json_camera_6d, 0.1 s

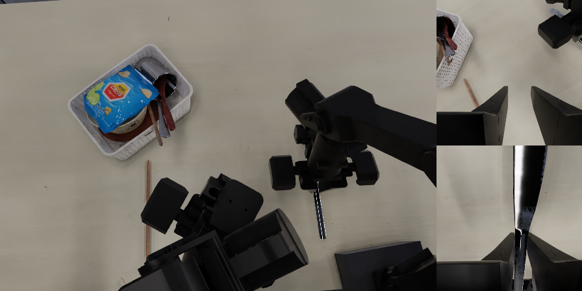R 190 84 725, 3 55 83, 100 -6 0, 9. L 3 95 538, 10 -24 96, 87 49 3, 23. Camera 769, 0 -26 -96
{"right": {"position": [0.190, 0.084, 0.725], "rotation": [-0.051, -0.830, 0.556, 0.998, -0.059, 0.003], "gripper": 0.009}, "left": {"position": [0.003, 0.095, 0.538], "rotation": [0.477, -0.839, -0.263, 0.873, 0.487, 0.030], "gripper": 0.023}}

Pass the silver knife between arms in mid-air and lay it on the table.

{"right": {"position": [0.189, 0.087, 0.736], "rotation": [-0.051, -0.831, 0.554, 0.998, -0.060, 0.001], "gripper": 0.000}, "left": {"position": [0.003, 0.095, 0.538], "rotation": [0.479, -0.838, -0.262, 0.872, 0.489, 0.029], "gripper": 0.024}}
